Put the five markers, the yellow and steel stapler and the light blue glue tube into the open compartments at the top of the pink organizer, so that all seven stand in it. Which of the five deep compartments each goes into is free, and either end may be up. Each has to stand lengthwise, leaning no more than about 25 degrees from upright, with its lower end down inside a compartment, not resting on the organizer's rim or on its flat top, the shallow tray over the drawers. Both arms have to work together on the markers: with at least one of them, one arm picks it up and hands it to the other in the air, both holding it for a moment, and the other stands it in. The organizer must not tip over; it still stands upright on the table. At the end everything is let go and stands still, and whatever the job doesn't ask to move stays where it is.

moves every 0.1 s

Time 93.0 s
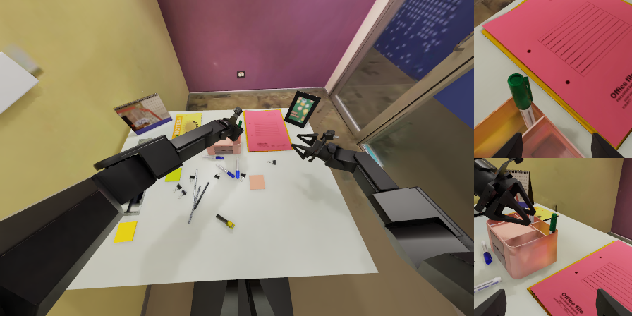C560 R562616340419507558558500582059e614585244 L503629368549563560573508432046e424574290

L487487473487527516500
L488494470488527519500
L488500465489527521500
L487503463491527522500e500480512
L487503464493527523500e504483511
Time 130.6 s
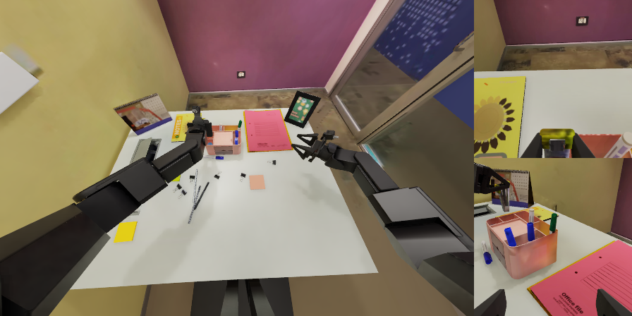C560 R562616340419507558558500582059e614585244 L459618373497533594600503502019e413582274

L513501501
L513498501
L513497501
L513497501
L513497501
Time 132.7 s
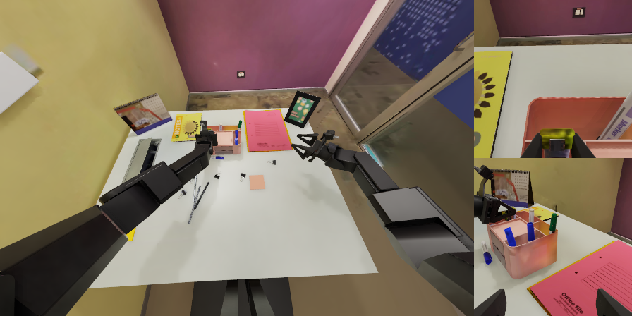C560 R562616340419507558558500582059e614585244 L462637374499534594600501501019e423588274

L499506498
L499505498
L499504498
L500504498
L500504498
L500504498
L500503499
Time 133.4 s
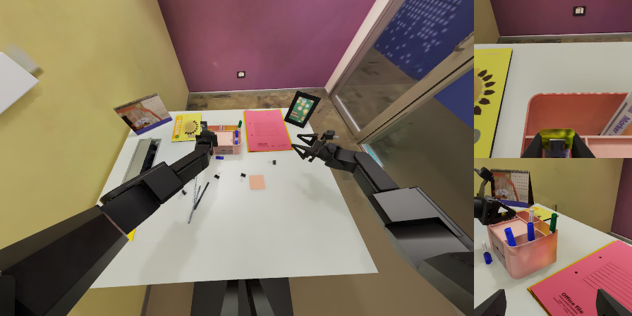C560 R562616340419507558558500582059e614585244 L462639373499534594600501501019e423588274

hold
hold
hold
hold
L500500500500500500522
L500499500500500500522
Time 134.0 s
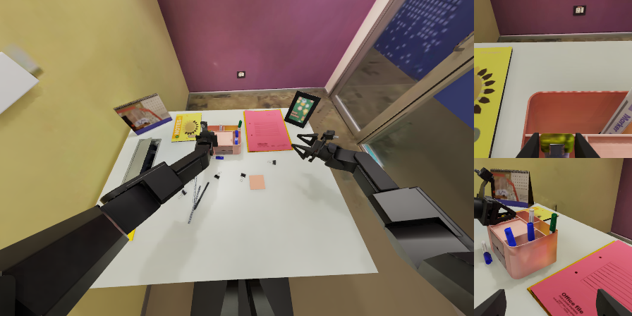C560 R562616340419507558558500582059e614585244 L462639373499534594600501501031e423588274

L500500500500500500517
hold
hold
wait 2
L500495497
L500491493
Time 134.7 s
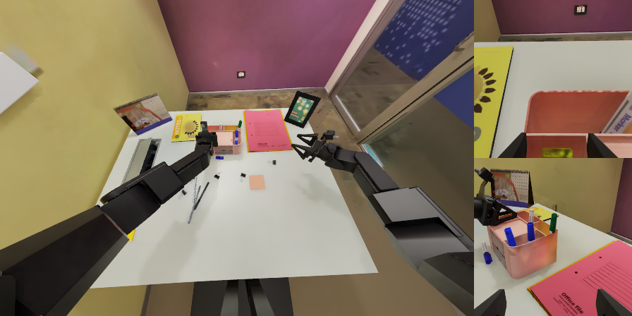C560 R562616340419507558558500582059e614585244 L463638373498535594600501502040e422588274

L502481484500502500493
L500474477498504501493
L499477475490517505500
L506483474482530509500
L502481478482532514500
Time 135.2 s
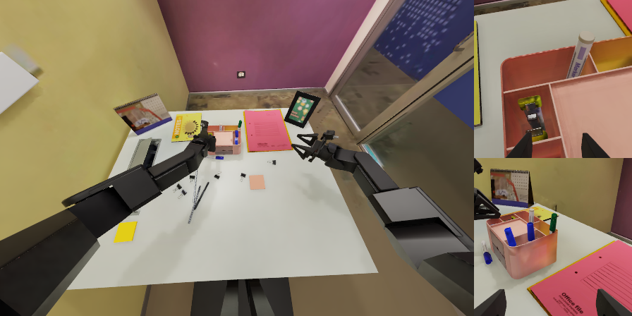C560 R562616340419507558558500582059e614585244 L466634360519557580596505474033e408580272

L502478483483531515500
L507485480484531517500
L506492476485530520500e487466518
L503496475487529524500e495472518
L503496477490529525500
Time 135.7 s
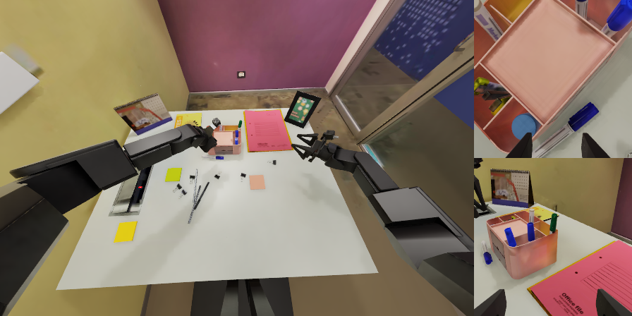C560 R562616340419507558558500582059e614585244 L471631347528587541562516423033e400562283

L504496479493529526500
L506498480496529527500
L511502480499529528500
L516504480502530527500
L515512486504527524500
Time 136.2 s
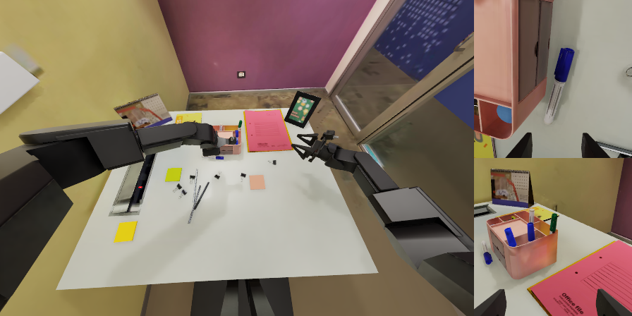C560 R562616340419507558558500582059e614585244 L473632338500596529510529405033e407554294

L511519492506524522500
L506526498503514513500
L501528506501503504500e516513502
L492522510501499503500e508512498
L493519503
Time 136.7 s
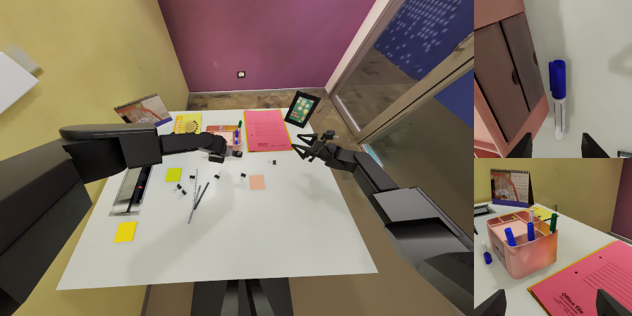C560 R562616340419507558558500582059e614585244 L476643338489593536484534407033e418557299

L498509504
L499504504
L498503502
L498502500
L498502500
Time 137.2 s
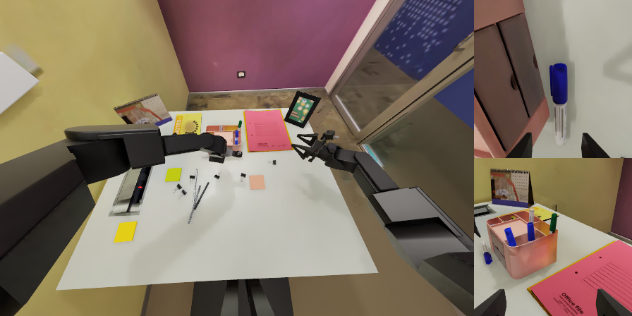C560 R562616340419507558558500582059e614585244 L476645339489593536484534407033e419558299

L498502500
L498501500
hold
hold
L500506500500499500500
L501510502
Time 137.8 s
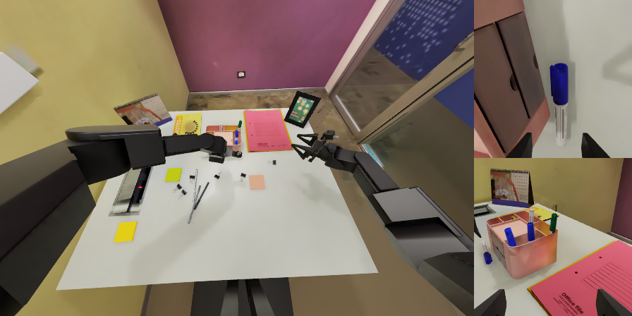C560 R562616340419507558558500582059e614585244 L476646339489593536484534407033e420559299

L502520504500497500500
L502526508500495501500
L500525507500497501500
L498519506
L494511505
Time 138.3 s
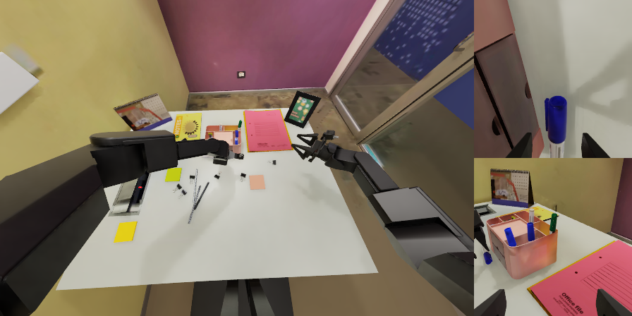C560 R562616340419507558558500582059e614585244 L478656342488593536488534407033e427564299

L495507503
L498503501
hold
hold
hold
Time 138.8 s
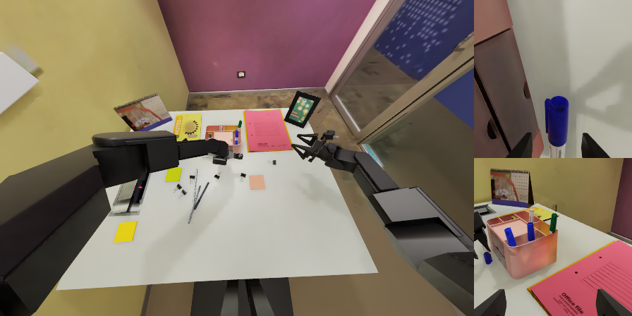C560 R562616340419507558558500582059e614585244 L477657342487593536488534407033e427564299

hold
hold
L500503501
L500506502
L500507502
L499508502
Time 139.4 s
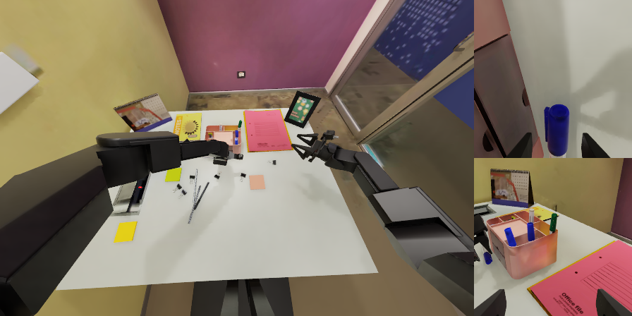C560 R562616340419507558558500582059e614585244 L477659343488592536488535407033e429565299

L499508503
L499508502
L499507502
L498507502
L499507502
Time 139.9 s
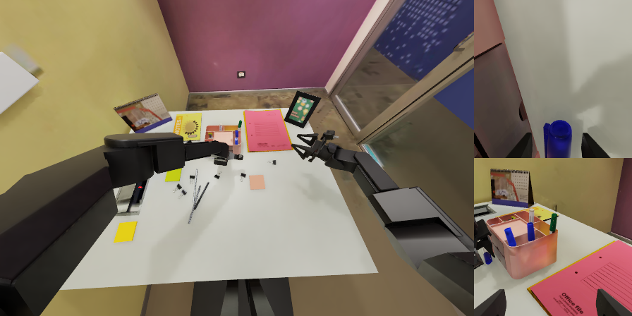C560 R562616340419507558558500582059e614585244 L477662344488592536488535407033e432566299

L499507502
L499505501
L500500500
L500500500
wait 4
L500502500500500500492
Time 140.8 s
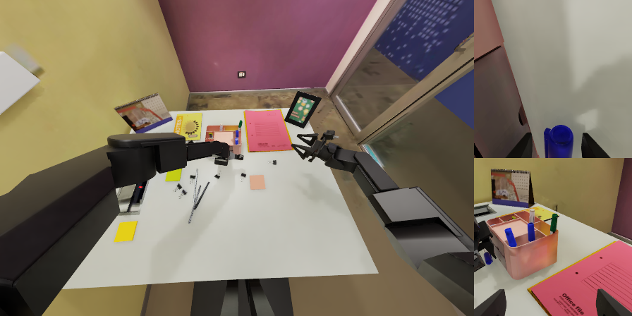C560 R562616340419507558558500582059e614585244 L478663345487592536487535407031e433567299

L500503499500500500492
L499503499500500500492
L498502499
L499503499500500500494
L498502499
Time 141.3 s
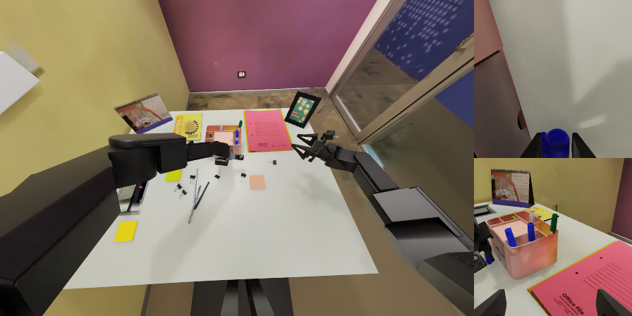C560 R562616340419507558558500582059e614585244 L478664345488592536488535407019e434567299

L498502499500500500494
L498502499500500500495
L498502499500500501491
L498502499500500501492
L498496498500500500492
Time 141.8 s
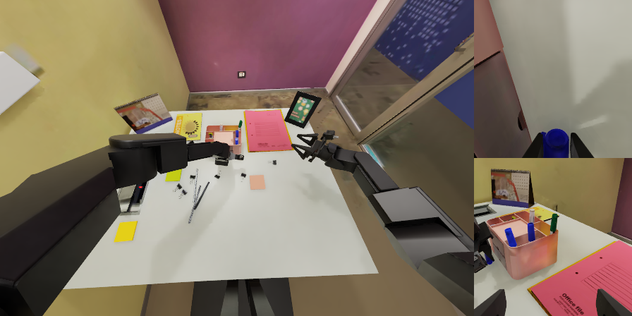C560 R562616340419507558558500582059e614585244 L478664345488592536488535407017e433566299

L497490496
L497473492
L494458491
L490438501500498495490
L490423511499496492490
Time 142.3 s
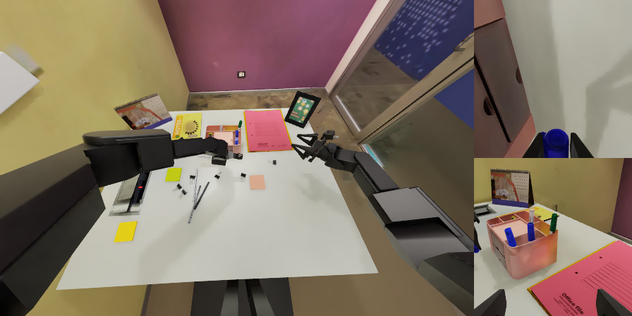C560 R562616340419507558558500582059e614585244 L476649340487594532490531405017e422562298

L490423522499487483490
L490433526497478476490e458481486
L484445528498474474490e462492479
L484454528500472472490
L481461527503472473490
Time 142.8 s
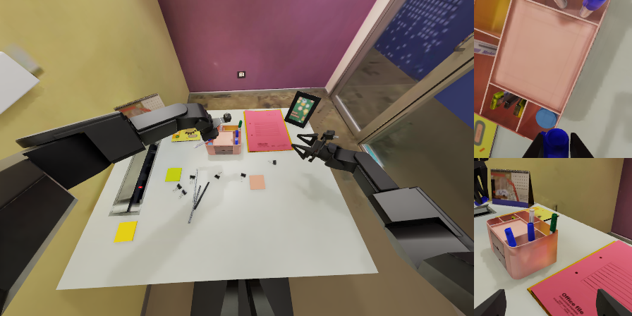C560 R562616340419507558558500582059e614585244 L472622353517594529542519411017e405555292

L482462529506472474490
L484464528510472475490
L485465528513472476490
L487470523514473477490
L487472524516472479490
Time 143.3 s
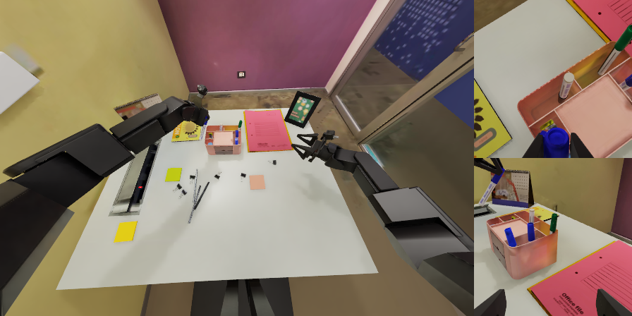C560 R562616340419507558558500582059e614585244 L466609367532576557583507445017e399561283

L490476522518472481490e510534481
L496477521520473483490e522540485
L507482517522474484490
L505485516523472487490
L501497515520474490490
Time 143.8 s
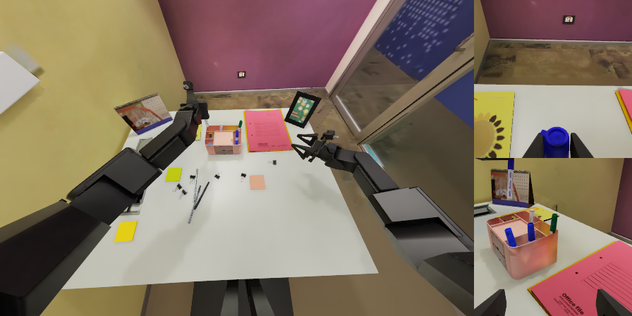C560 R562616340419507558558500582059e614585244 L460599379502534594600491501017e412581275

L499509515517476493490
L494523508508486496490
L496531503500496498490
L489523501
L489514502
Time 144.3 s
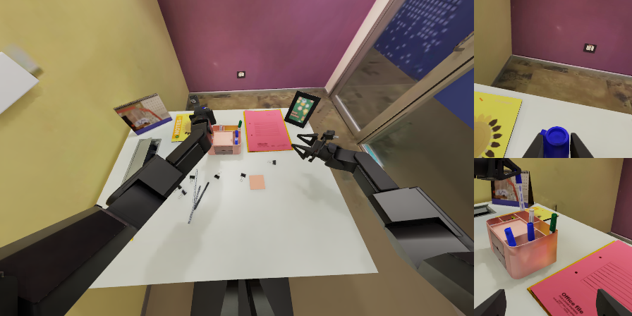C560 R562616340419507558558500582059e614585244 L460610382488524596598486516018e425589274

L496504502
L499501502
L499499502
L499497502
L498497502
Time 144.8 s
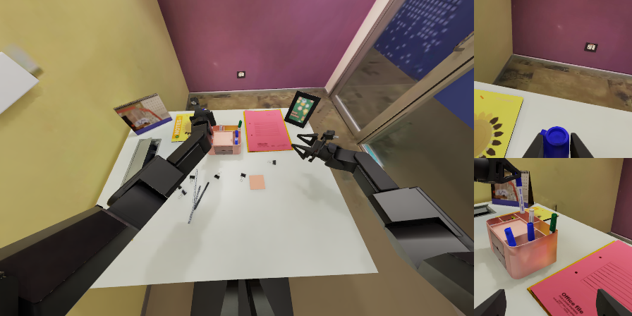C560 R562616340419507558558500582059e614585244 L460611382488524596598487516018e426590274

L498496502
L498496501
L499496501
L500497501
L500498501
L500498501
L500498501
L500498500
hold
L500498500
L500498500
hold
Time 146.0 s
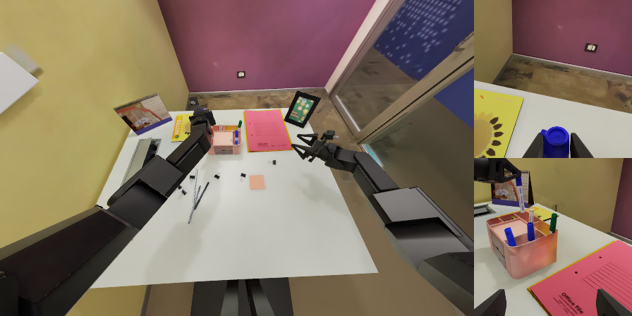C560 R562616340419507558558500582059e614585244 L459611382488524596598485516018e426590274

hold
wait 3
L500504501
L500508501
L500521500
L500531500499499501490
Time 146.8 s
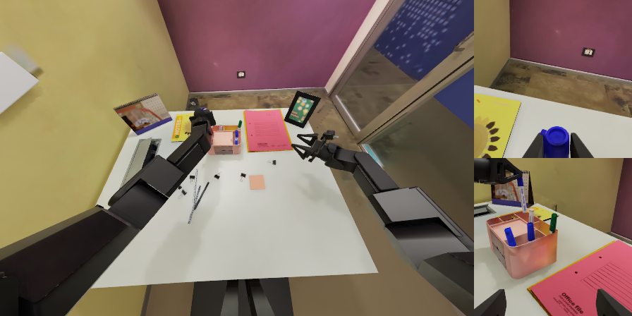C560 R562616340419507558558500582059e614585244 L459613383488521597598485515018e427590274

L500540498
L499544497497499500490
L497543497497498500490
L496542497496498501490
L498535497496499501490
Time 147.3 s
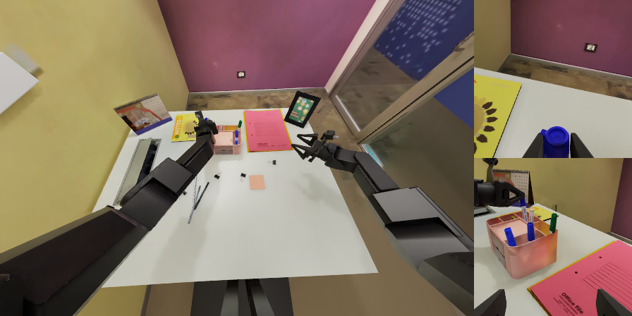C560 R562616340419507558558500582059e614585244 L460628383488522597598485516018e432592274

L498527498497499501490
L498518498
L499512499
L501505500
L501503501
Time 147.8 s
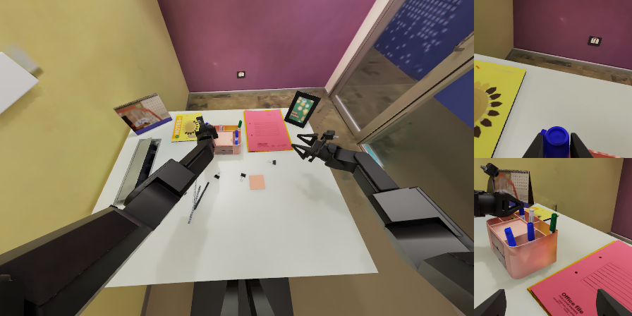C560 R562616340419507558558500582059e614585244 L459635382487523596598486517018e434592274

L502502501
L501502501
hold
hold
hold
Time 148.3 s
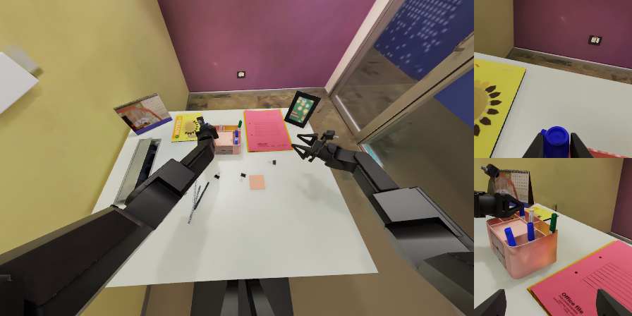C560 R562616340419507558558500582059e614585244 L459635382487524596598486517018e434592274

hold
hold
hold
L500499500500500500530
L500499500500500500530
L500499500500500500522
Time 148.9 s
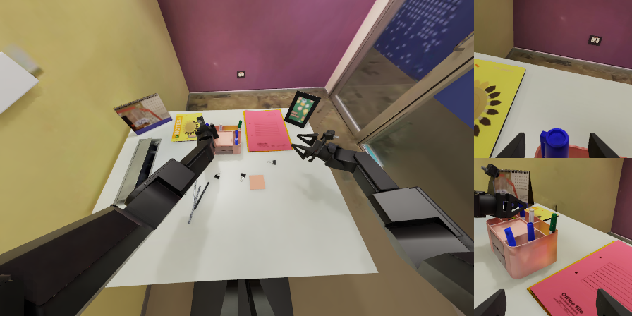C560 R562616340419507558558500582059e614585244 L459635382487524596598486517044e434592274

hold
hold
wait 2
L500496497
L501493495
L502483488501501500515
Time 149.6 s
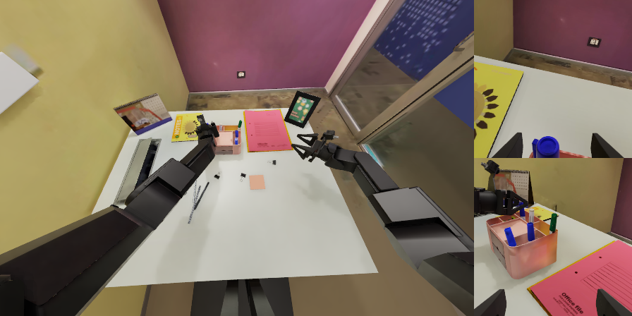C560 R562616340419507558558500582059e614585244 L461632382487524596597484518049e433592273

L502480479500501500515
L507476460492509504508
L515473447484517507500
L523466440486519507500
L528466440488517506500
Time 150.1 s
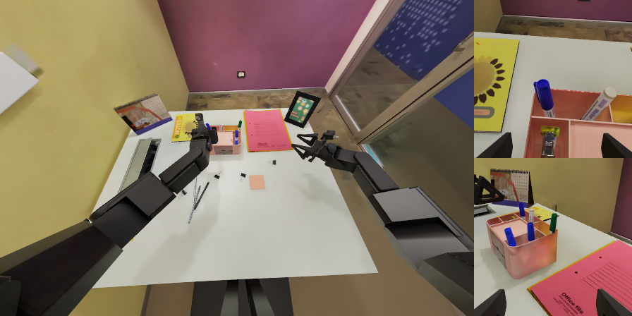C560 R562616340419507558558500582059e614585244 L465622361498547588600496504060e417592264

L534471437490515504500e476494485
L531476434492513504500e484498484
L526484440495507501500
L520484450500504501500
L514491467
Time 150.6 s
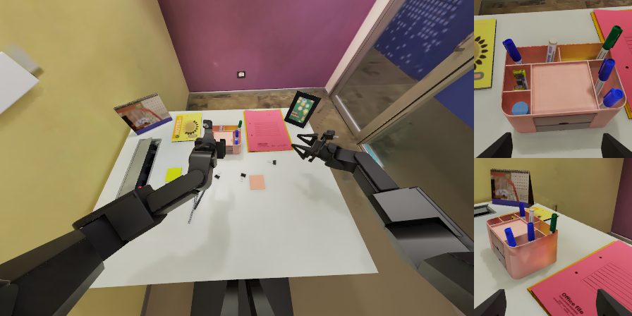C560 R562616340419507558558500582059e614585244 L477612335506555583600500492060e412591259

L509497479
L500500490
L500502493
L498504494
L498504494
L498504494
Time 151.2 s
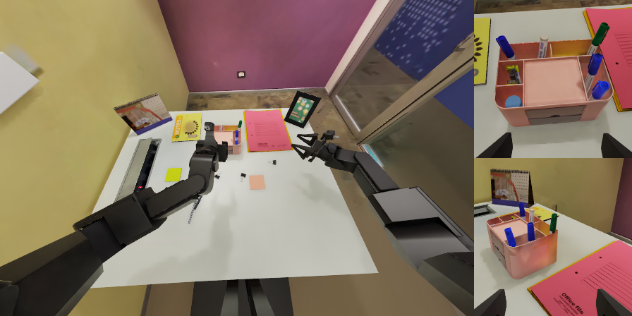C560 R562616340419507558558500582059e614585244 L479610333508555583600499491060e412591259

L498504495
L497503496
L497501498
hold
hold
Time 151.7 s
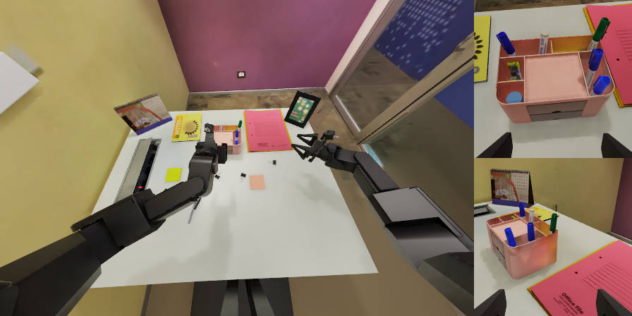C560 R562616340419507558558500582059e614585244 L479611331507556583600500491060e412591258

hold
hold
hold
hold
hold
